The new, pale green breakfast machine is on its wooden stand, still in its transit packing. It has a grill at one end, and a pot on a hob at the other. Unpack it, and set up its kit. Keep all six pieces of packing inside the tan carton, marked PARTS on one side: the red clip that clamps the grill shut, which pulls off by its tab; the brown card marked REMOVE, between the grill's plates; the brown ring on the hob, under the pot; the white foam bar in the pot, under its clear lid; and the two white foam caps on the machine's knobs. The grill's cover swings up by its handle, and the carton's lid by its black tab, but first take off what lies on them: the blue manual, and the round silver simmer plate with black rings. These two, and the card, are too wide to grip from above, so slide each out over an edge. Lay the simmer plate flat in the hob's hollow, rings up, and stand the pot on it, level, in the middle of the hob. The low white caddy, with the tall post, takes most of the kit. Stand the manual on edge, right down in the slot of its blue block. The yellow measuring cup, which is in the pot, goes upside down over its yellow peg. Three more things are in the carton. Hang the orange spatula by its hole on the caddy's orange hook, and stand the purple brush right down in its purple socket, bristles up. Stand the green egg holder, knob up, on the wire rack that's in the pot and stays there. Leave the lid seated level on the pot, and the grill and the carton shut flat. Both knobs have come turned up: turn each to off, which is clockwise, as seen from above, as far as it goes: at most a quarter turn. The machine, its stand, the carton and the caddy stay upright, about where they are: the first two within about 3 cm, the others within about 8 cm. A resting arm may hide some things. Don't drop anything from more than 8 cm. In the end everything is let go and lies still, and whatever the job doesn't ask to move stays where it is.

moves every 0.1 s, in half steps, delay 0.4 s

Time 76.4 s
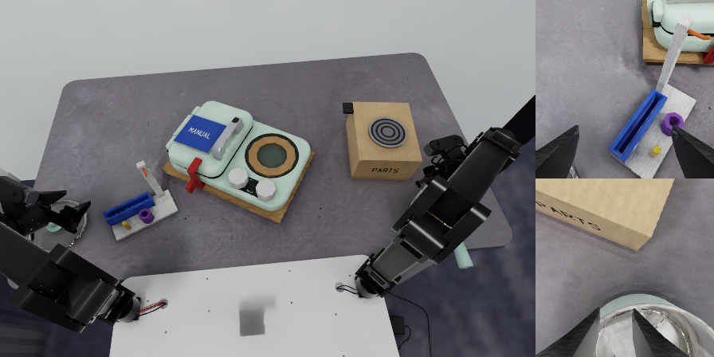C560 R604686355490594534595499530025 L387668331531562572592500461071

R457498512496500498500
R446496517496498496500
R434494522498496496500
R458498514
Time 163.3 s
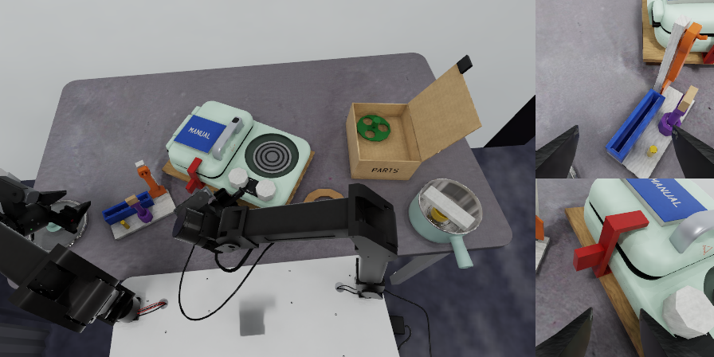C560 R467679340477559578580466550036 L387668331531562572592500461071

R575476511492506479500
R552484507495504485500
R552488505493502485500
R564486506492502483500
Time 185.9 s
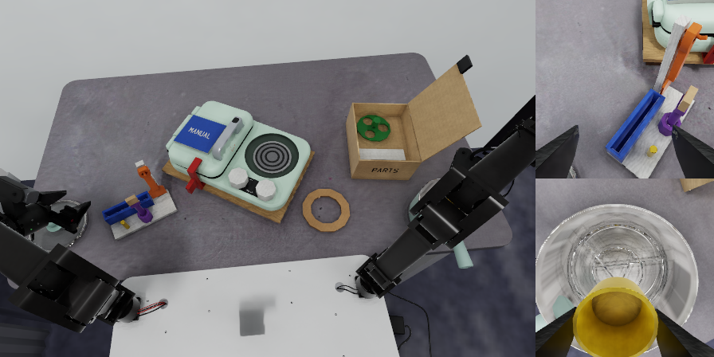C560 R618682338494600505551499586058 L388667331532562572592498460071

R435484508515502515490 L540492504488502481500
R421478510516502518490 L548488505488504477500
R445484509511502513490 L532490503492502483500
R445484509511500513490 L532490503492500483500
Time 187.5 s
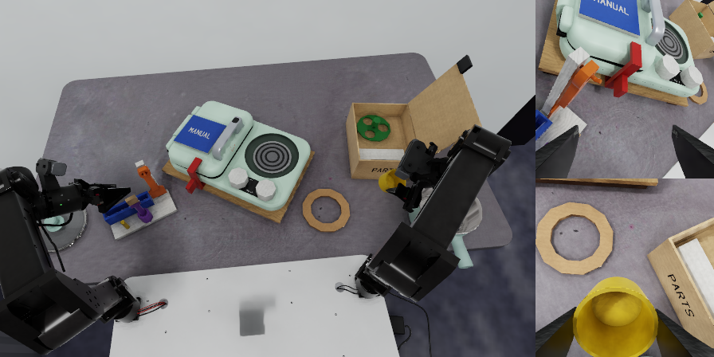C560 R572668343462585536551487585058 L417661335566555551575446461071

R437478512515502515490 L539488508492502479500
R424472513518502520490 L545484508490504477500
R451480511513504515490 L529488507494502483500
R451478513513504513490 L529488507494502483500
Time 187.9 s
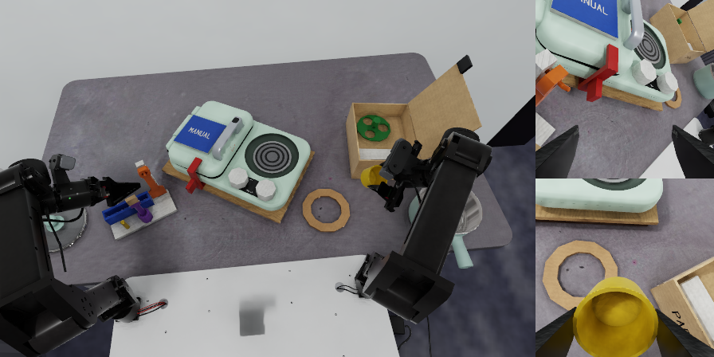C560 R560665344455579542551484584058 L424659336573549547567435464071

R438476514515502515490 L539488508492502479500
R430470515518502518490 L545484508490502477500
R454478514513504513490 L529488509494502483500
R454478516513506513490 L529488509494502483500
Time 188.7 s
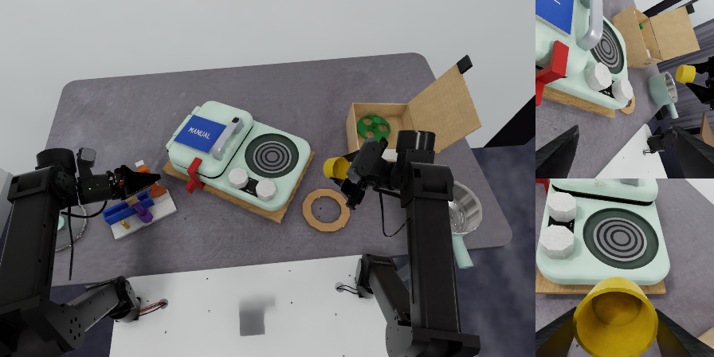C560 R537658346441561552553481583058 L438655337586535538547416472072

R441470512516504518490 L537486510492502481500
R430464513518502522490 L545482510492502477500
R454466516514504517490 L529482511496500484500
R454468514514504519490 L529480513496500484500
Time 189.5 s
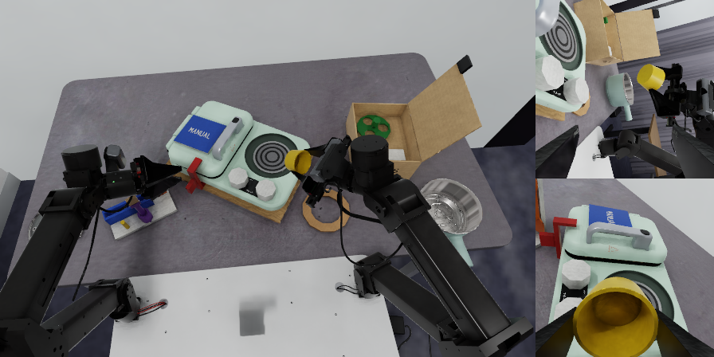C560 R513652347429541557554479582058 L453652339594517530522404483072

R440466498507490531490 L547478515490500475500
R446466499505490529490 L541478514492500477500
R456468496503488528490 L539472514494498475500
R463472490502488526490 L541474512494498477500
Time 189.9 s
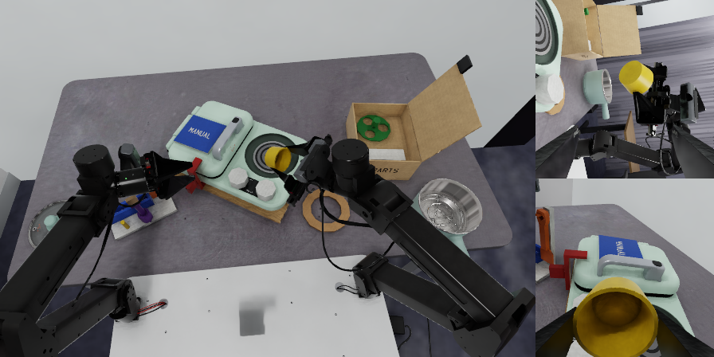C560 R501650347421529555552483584058 L461650340596507526509401490072

R465474489500486524490 L537476512494498477500
R474476494500490520490 L525478510498498482500
R478476494502492518490 L511484507501498490500
R480478494502492518490 L502488504505496494500
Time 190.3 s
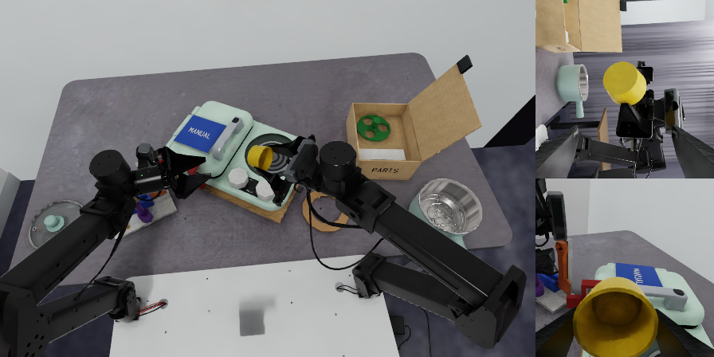C560 R494648346415520548547490588058 L468648341597497524497400497072

R482478494500492516490 L500492504504496496500
R484478494500494516490 L500492504506496499500
R484480494501494514490 L500494504
R484482494501494514490 L500494504
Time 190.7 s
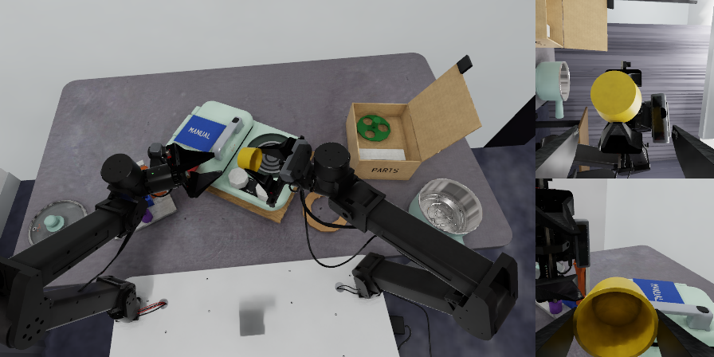C560 R489647345410513542542496591058 L471646342597491523490400500072

R486482495503494514490 L500494504
R492482495503496510490 L500494504506498499500
R498482498503500508490 L500494504506498499500
R500484500503502506490 L498492504506498499500
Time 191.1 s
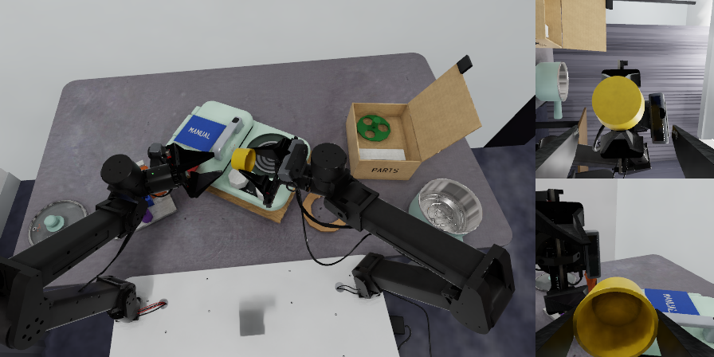C560 R486646344407508536537500593058 L471646342597490524490401500072

R500484502503502506490 L498492504506496499500
R502486502503502506490 L498492504506496499500
R502486502504502504490 L498492504504496498500
R502486502 L500494504
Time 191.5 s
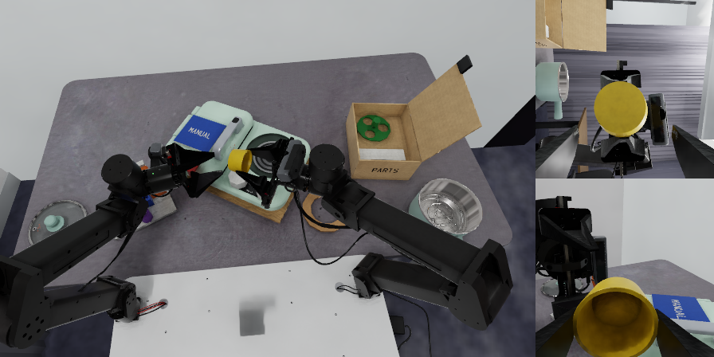C560 R485646343406506535535501594058 L471646342597490524490401500072

R502486502 L500494504
R502484502504502504490 L500494504
R502486502504502504490 L500494504
R502486502 L500494504
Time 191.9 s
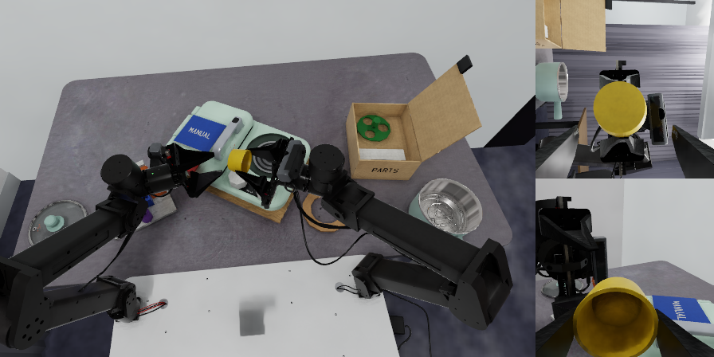C560 R485646343406506535535501594058 L471646342597490524490401500072

R502486502 L498496504
R502488502 L498494504
R502488502 L500496504
R502488502 L500496504
R502488502 L500496504
R502488502 L498494502
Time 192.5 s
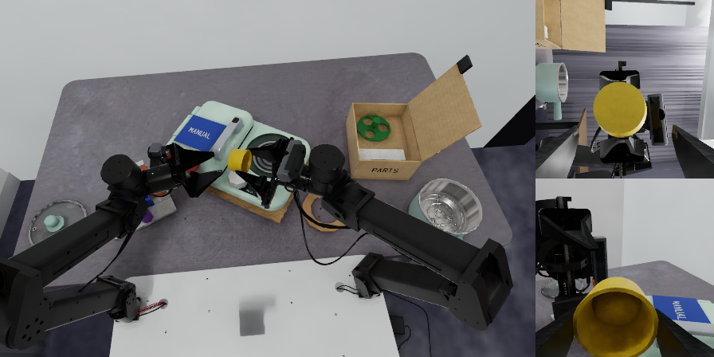C560 R485646343406506535535501594058 L471646342597490524490401500072

R502490502 L498494502
R500494502 L500496502
L500496504
L500496502
L500496502
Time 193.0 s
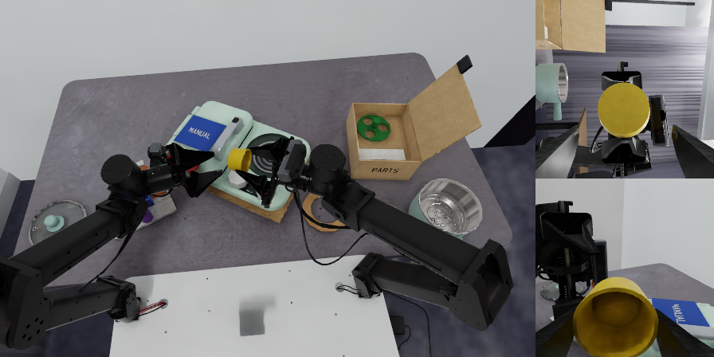C560 R485645343406504535535500594058 L471646342597490524490401500072

L498494502
L498496502
L500496502
L500496504
L500496504
L498496502
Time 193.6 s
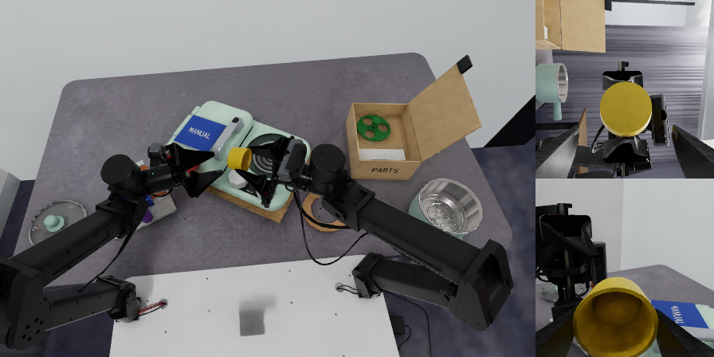C560 R485644343407504535535500594058 L472646342597490524490401500072

L498496502
L500496502
L500496504
L498496504
L527494507
L557490511
L551492513
L535494515506496501500
L531492515506496499500
L519492510506496499468
L505494507506496499468
L500494504506498501481
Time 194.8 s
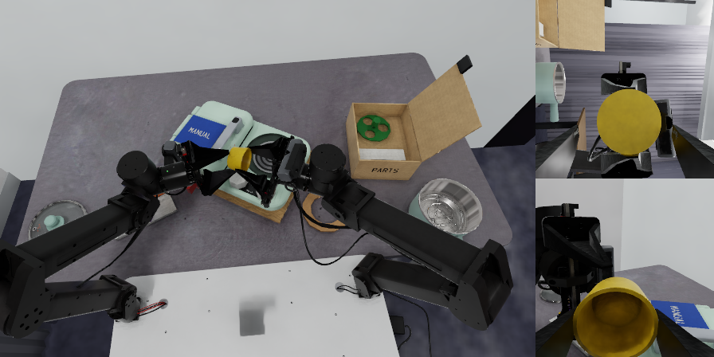C560 R485644343407504535535500594058 L481645343597490524490401500072

L500496502504498500488
L500498502504498500488
L500500502504498500488
R502498500500500502519
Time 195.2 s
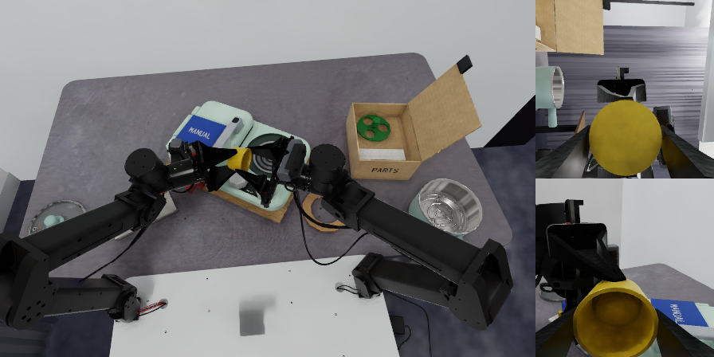C560 R485645343407505536536500593058 L483645344596490525489401500053

R502498500500500502519
R502500500500500500513
R502510500
R517504494
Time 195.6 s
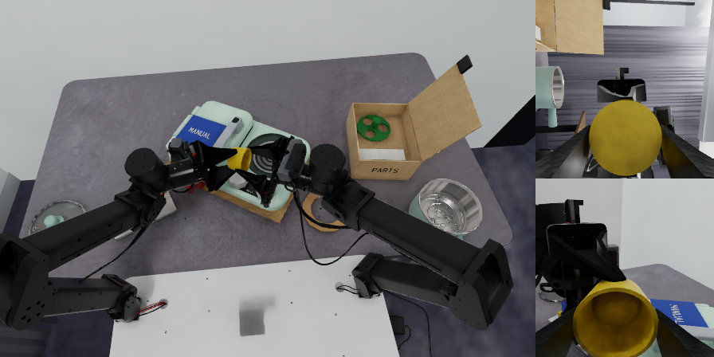C560 R485644343407504536536500593062 L483645345596490524489401499053

R529498489
R529498487496498496500
R523506488495498493500
R519508492495498493500
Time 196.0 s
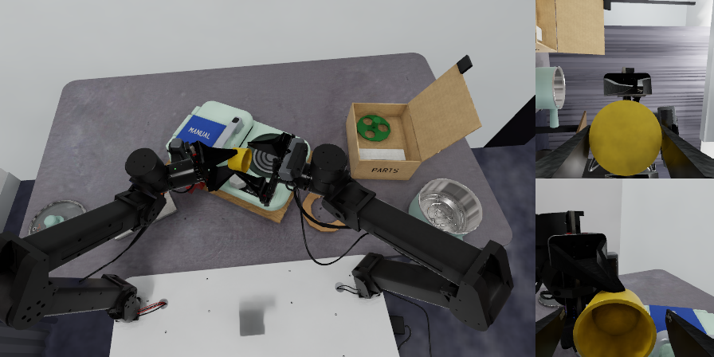C560 R486642343407501536536500593075 L483645345596490525490401499053

R515506493496498496500
R513506493
R513506493
R513506493496500496500
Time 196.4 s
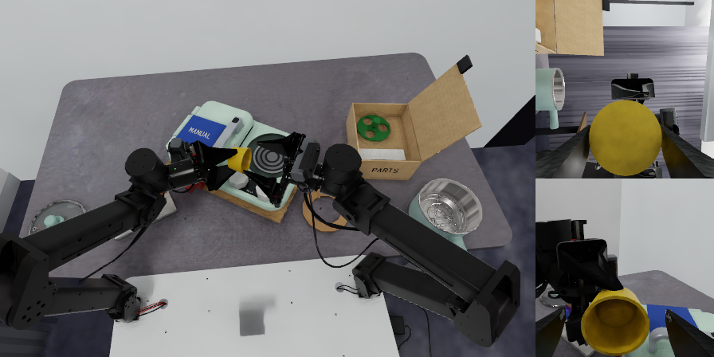C560 R491639341407502536536500593075 L483645345596489525490401498053

R513506493496500496500
R508508497496498496500
R502512498496498496500
R500512498
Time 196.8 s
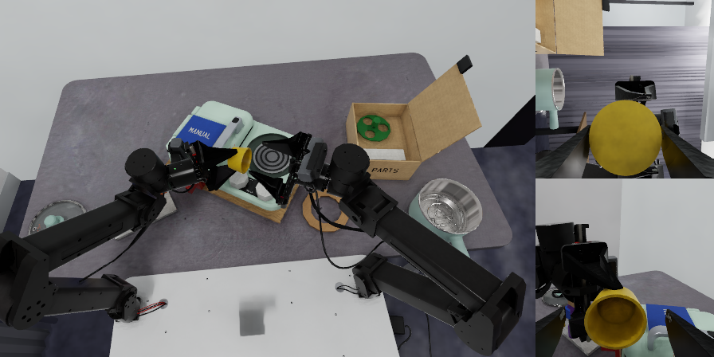C560 R494638340407501536536500593075 L483645345596489525490401498053

R500512500
R500512500
R500512498
R500512498
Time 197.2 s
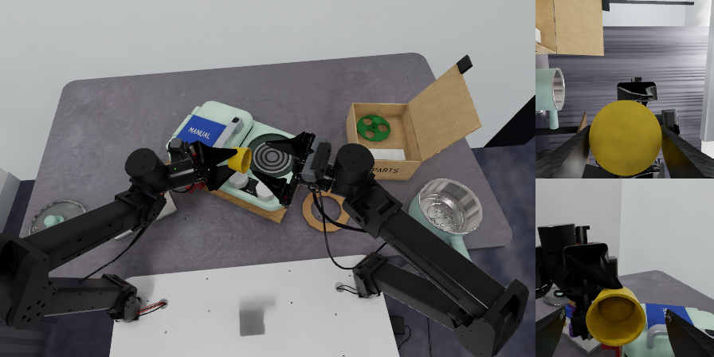C560 R495637340407501536536500593075 L483645345596489525490401498053

R498512500
R498512500
R500512500
R500510498
R500510498
R500510498
R498512498
R498512500 L473508491500496516490
R500508500 L445518483501492530490
R500508500 L457520486500496526490
R500508500 L457528484497496530490
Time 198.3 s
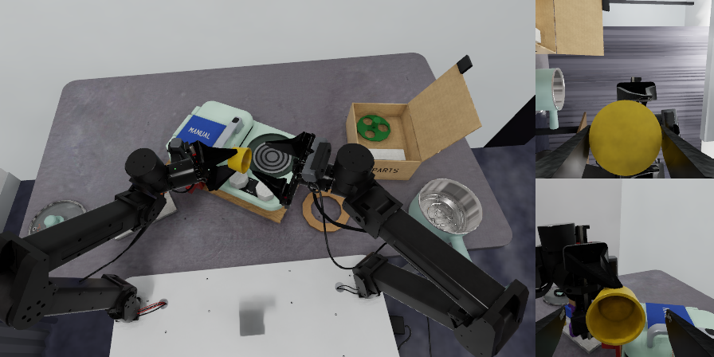C560 R495638340407502536536500593075 L483645345596489525490401498053

R500508500 L444526479501494536490
R500506500 L458516482502496526490
R500506500 L458524482499496528490
R500506500 L442526478499494534490
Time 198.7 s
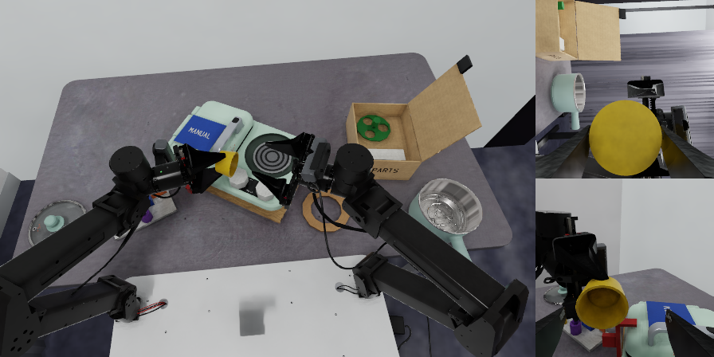C560 R495638340407502536536500593075 L474647342595505530506400497053

R500506500 L456514482502496526490
R500504500 L456520478499496528490
R500504500 L442522476501494534490
R500504500 L454514481502496524490
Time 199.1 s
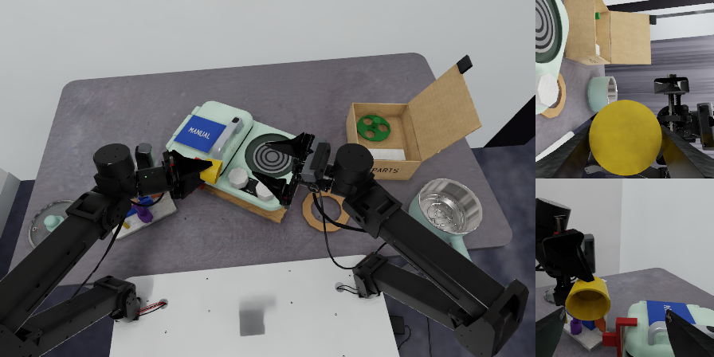C560 R495638340407503536536501593075 L464649339591522536526403495053

R500504500 L454520478500496526490
R500504500 L440520476503492534490
L456512480502494526490
L454516478501496528490
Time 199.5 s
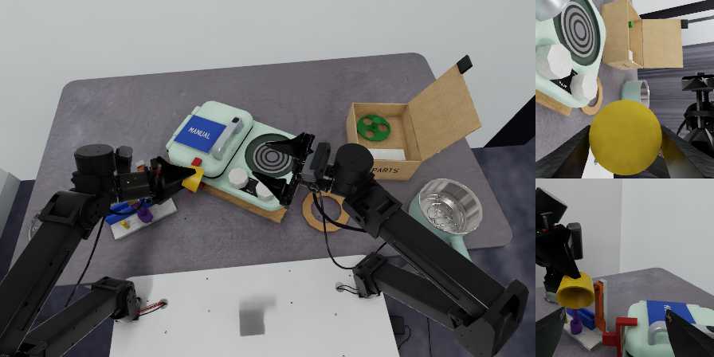C560 R495638340407503536536501593075 L455652336584538539542410496053

L440518476501494532490
L454514479502494526490
L452516475501496528490
L440516476503494532490
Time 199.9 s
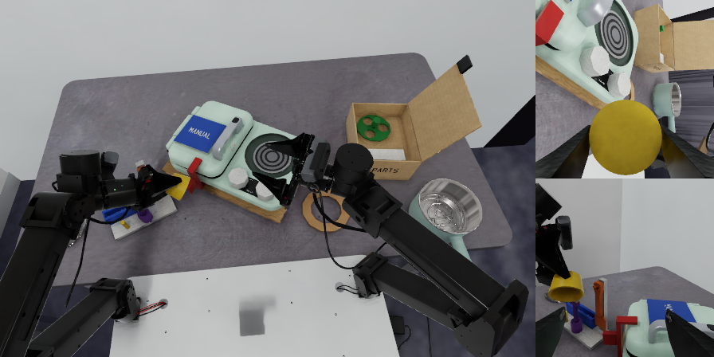C560 R495639340407503536536501593075 L445655332573553544560420498053

L456512480500496524490
L454514478500496526490
L440516476501492532490
L456514480502494526490
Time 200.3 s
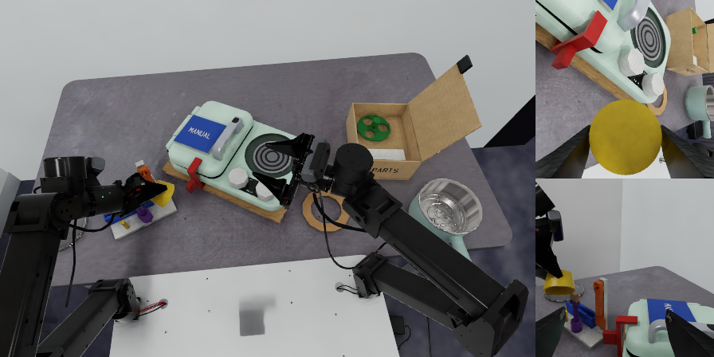C560 R495639340407504536536501593075 L435658329559565548574433500053

L456516480502496526490
L442522480501494532490
L456518482500496524490
L455524484500496526490
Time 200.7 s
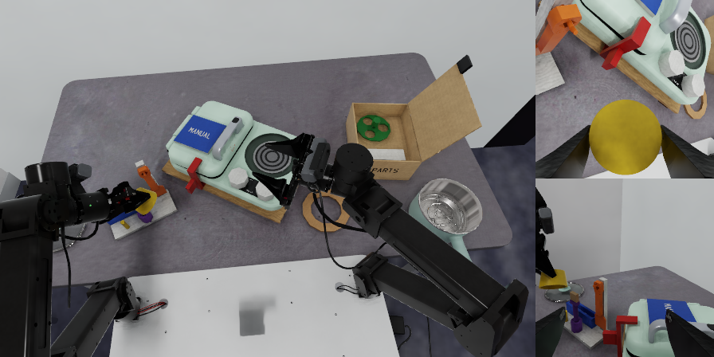C560 R495639340407504536536501593075 L427661326546573550584446502053

L445530487501494530490
L455526490500494526490
L458530496502496524490
L450540501503494528490
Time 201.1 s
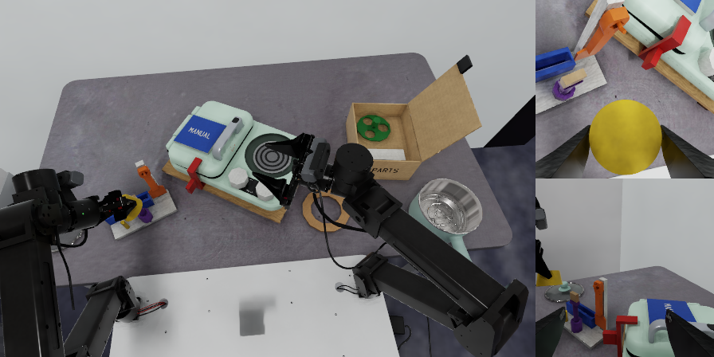C560 R495639340407504536536501593075 L416666324528580553593463506053

L453538504502494526490
L464542515502494522490
L472554523504494518490
L471562527504492518490
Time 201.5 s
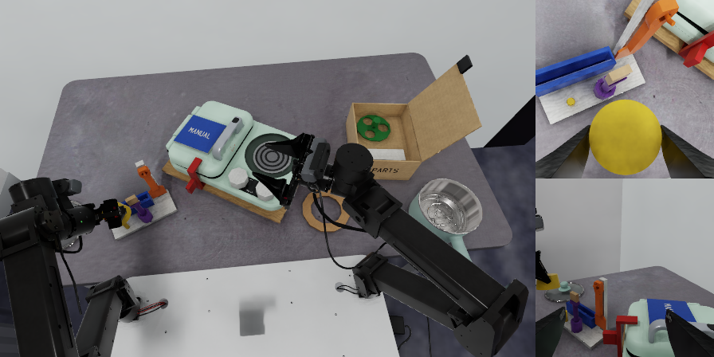C560 R495639340407504536536501593075 L407673323512584553598480509053

L480534520505494513490
L488536519507494511490
L494552522507494509490
L492554519505492509490
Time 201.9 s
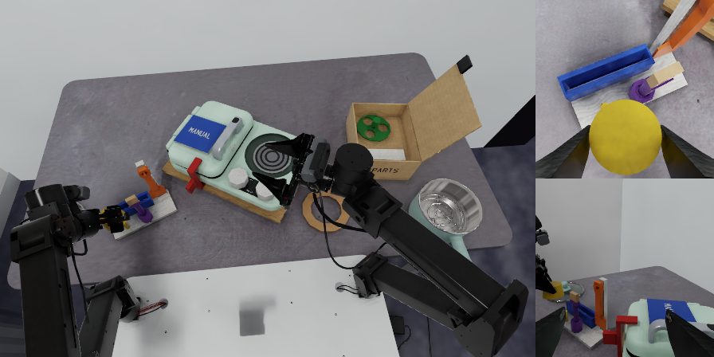C560 R495639340407504536536501593075 L402684326501585553599492510053

L493548515506494505490
L495552510506494501490
L497546508
L497532510
